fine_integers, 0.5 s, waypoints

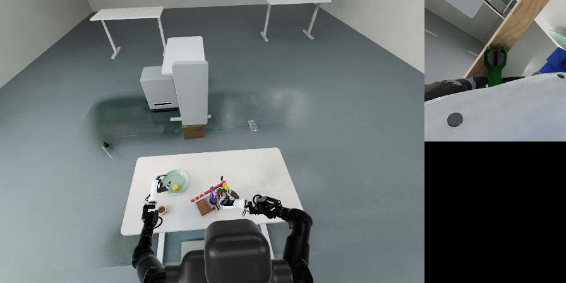R 466 -37 151, 90 44 -1, -35 71 -61, 12, tips -26 120 184, -32 160 204, -38 125 157, -59 130 148, -79 136 140. L 556 316 178, 59 -81 -5, 79 56 26, 42, tips 9 111 197, 11 185 203, 23 127 151, 45 133 146, 66 138 140. Camera -45 34 1238, 65 -2 -76, -5 -100 -2
46628,-3652,15143,-8333,13412,-1613,1229,-2603,12010,18357,-3233,15957,20433,-3822,12479,15704,-5861,13026,14820,-7893,13644,14034,55594,31573,17797,9279,13546,-5267,4150,945,11089,19673,1082,18530,20286,2292,12720,15079,4460,13295,14558,6595,13762,14018

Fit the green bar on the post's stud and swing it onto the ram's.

46738,-3670,14720,-8536,13243,-1862,0,-2605,11994,18367,-3233,15954,20432,-3822,12479,15704,-5860,13026,14820,-7889,13641,14026,55591,31567,17814,9277,13543,-5266,4540,948,11116,19673,1087,18496,20290,2292,12720,15079,4460,13295,14558,6595,13762,14018
